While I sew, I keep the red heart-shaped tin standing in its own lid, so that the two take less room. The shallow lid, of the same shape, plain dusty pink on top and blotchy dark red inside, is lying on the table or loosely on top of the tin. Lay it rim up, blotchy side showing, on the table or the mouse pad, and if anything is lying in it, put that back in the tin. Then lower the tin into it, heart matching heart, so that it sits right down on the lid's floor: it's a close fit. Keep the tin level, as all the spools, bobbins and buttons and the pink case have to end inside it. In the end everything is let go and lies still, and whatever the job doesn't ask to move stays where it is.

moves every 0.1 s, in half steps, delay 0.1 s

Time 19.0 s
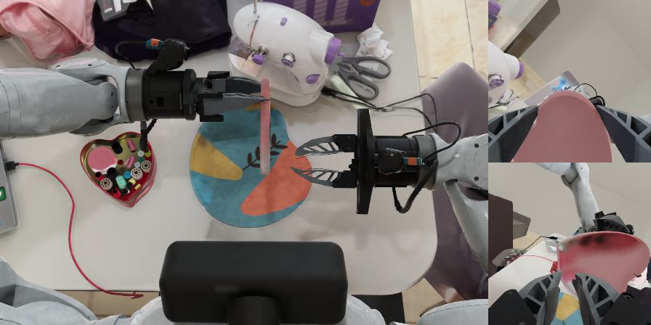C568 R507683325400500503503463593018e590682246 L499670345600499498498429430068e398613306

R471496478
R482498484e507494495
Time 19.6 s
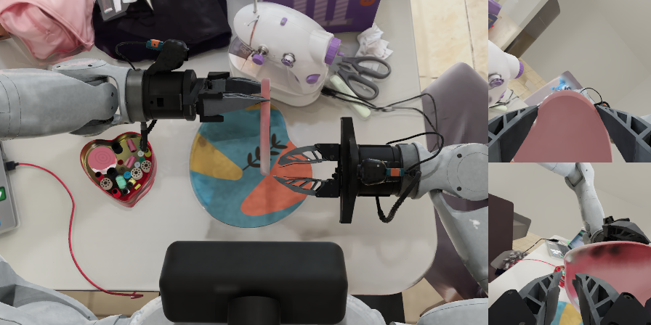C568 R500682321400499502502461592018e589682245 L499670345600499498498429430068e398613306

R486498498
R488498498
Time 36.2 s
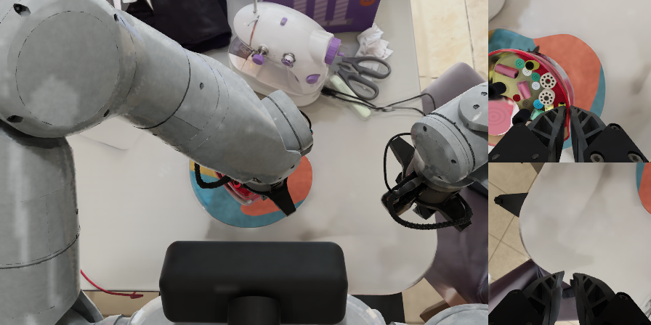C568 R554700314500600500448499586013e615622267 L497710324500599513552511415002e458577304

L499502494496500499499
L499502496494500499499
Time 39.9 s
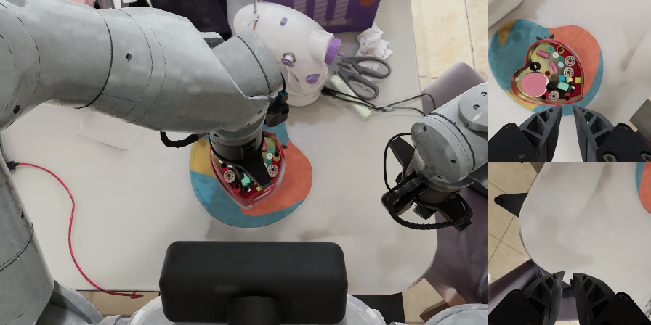C568 R554700314500600500448499586013e615622267 L488694326501600500552500414012e443570298

hold
hold
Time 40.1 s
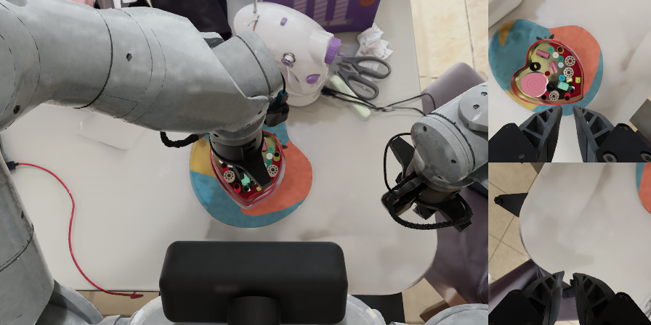C568 R554700314500600500448499586013e615622267 L488694326501600500552500414012e444570298

hold
hold
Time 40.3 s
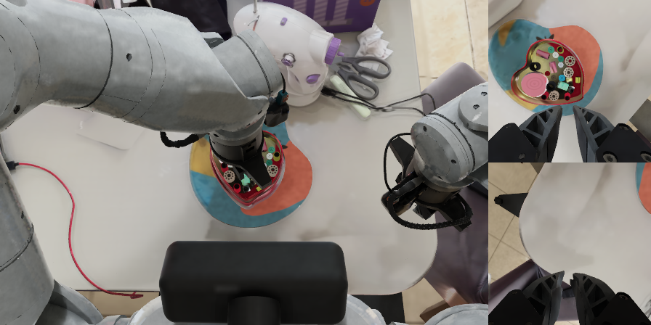C568 R554700314500600500448499586013e615622267 L488694326501600500552500414012e444570298

hold
hold
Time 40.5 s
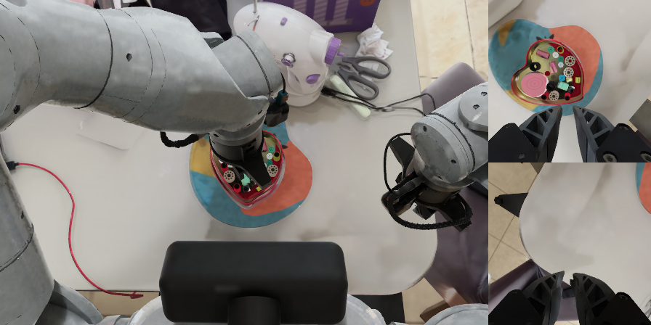C568 R554700314500600500448499586013e615622267 L488694326501600500552500414012e444570298

done
